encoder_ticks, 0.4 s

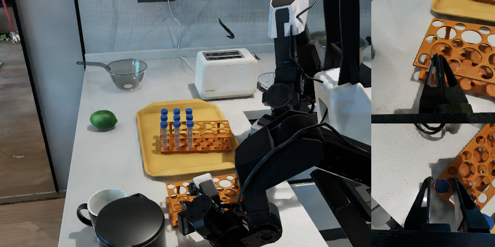R joints 63 127 -61 -29 -22 0, 258 91 118, 45 47 -75, 73 -68 1, 25. L joints -9 140 -52 -70 -52 34, 429 119 67, 38 -88 -30, -92 -39 -4, 0. Camera 491 745 658, -8 -85 -51, -100 10 0
2769,3498,1356,1721,1796,2051,25,1948,3639,1452,1256,1460,2434,0

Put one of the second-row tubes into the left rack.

2742,3378,1394,1786,1811,2046,25,1950,3649,1461,1270,1472,2433,0
